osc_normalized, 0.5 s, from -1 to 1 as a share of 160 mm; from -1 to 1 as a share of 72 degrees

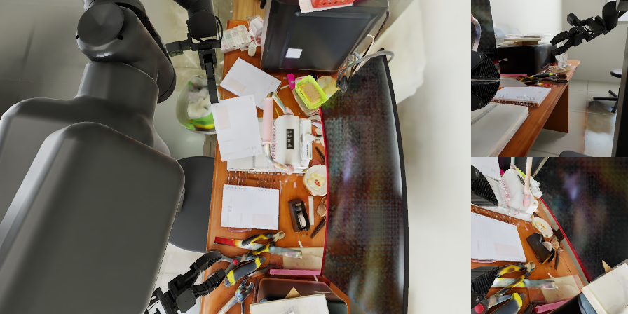R 166 -155 173, 71 59 -39, 24 -72 -65, 75. L 71 356 187, 27 -91 -30, -9 29 -95, 1. Camera 186 33 925, -2 19 -98, 99 13 0

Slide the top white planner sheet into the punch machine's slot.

[-0.141, 0.363, -0.069, 0.111, 0.174, 0.124, -0.06, 0.292, -0.111, -0.431, 0.077, 0.018, -0.127, 1.00]
